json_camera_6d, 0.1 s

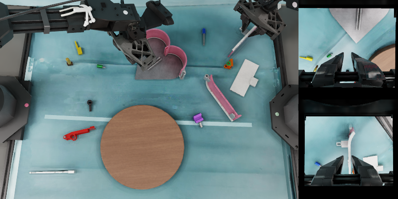R 321 -222 858, -4 27 96, 73 67 -15, 20. L -52 -124 782, -4 27 96, 67 72 -18, 18. Camera 815, 4 -27 -96
{"right": {"position": [0.321, -0.222, 0.858], "rotation": [0.686, -0.692, 0.226, 0.727, 0.670, -0.154], "gripper": 0.020}, "left": {"position": [-0.052, -0.124, 0.782], "rotation": [0.745, -0.633, 0.210, 0.666, 0.724, -0.178], "gripper": 0.018}}

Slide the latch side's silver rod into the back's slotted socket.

{"right": {"position": [0.324, -0.217, 0.860], "rotation": [0.685, -0.691, 0.230, 0.727, 0.666, -0.166], "gripper": 0.019}, "left": {"position": [-0.052, -0.124, 0.782], "rotation": [0.746, -0.632, 0.212, 0.665, 0.725, -0.178], "gripper": 0.018}}
